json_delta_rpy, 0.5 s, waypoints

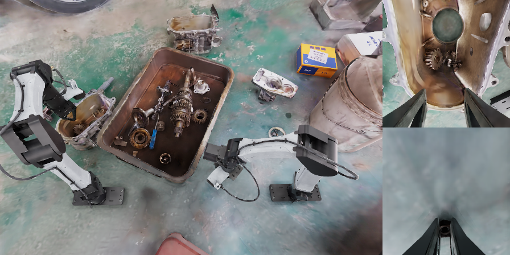R 92 -127 13, 0 -2 -100, 69 73 -1, 14. L 291 511 178, -1 0 -100, -58 -81 1, 44. Camera -170 23 928, 47 0 -88, -2 -100 0

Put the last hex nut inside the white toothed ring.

{"right": {"position": {"x": 5.5, "y": 5.2, "z": 51.7}, "rotation": {"roll": 8.8, "pitch": -2.8, "yaw": -0.6}, "grip": 0.00}, "left": {"position": {"x": 0.1, "y": 0.1, "z": 0.1}, "rotation": {"roll": 0.0, "pitch": -0.1, "yaw": 0.0}, "grip": 0.44}}
